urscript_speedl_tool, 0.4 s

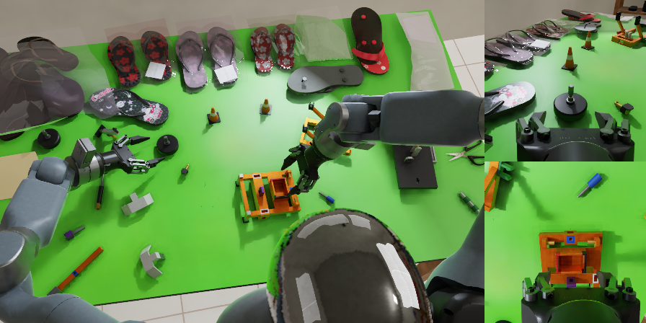R 109 1114 493, -42 90 -7, 16 0 -99, 69. L -237 1178 619, 70 50 51, 60 0 -80, 76. Camera 1206, 0 90 44, 100 0 0

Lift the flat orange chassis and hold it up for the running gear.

speedl(in_tool([0.001, 0.000, 0.024, -0.01, 0.03, -0.03]), a=5) # right
rq_move(82) # right
speedl(in_tool([0.000, 0.000, 0.000, 0.00, 0.00, 0.00]), a=5) # left
rq_move(69) # left
